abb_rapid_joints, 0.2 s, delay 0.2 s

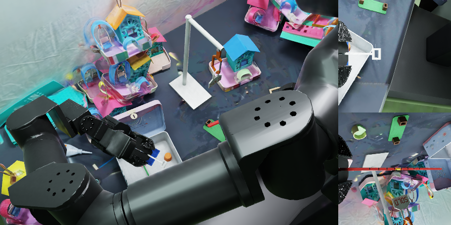R joints 52 -54 34 -116 51 10 -40, 143 -157 129, 82 48 -31, 45 -20 87, 4. L joints -65 60 -90 -74 -6 -73 -62, 273 261 174, -42 -40 -82, -23 92 -33, 3. Camera -22 469 1084, 33 -33 -89, -70 -71 0
T_ROB_R: MoveAbsJ [51.8,-54.1,33.8,-116.3,50.6,10.3,-39.8], vmax, fine, tool0;
T_ROB_R: g_MoveTo 4.2;
T_ROB_L: MoveAbsJ [-64.7,60.2,-90.0,-74.1,-6.3,-72.7,-62.1], vmax, fine, tool0;
T_ROB_L: g_MoveTo 2.6;

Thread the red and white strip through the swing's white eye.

T_ROB_R: MoveAbsJ [48.2,-48.6,35.0,-108.3,61.7,13.6,-51.5], vmax, fine, tool0;
T_ROB_R: g_MoveTo 0.0;
T_ROB_L: MoveAbsJ [-63.5,56.8,-97.5,-65.4,11.7,-72.9,-66.1], vmax, fine, tool0;
T_ROB_L: g_MoveTo 0.0;
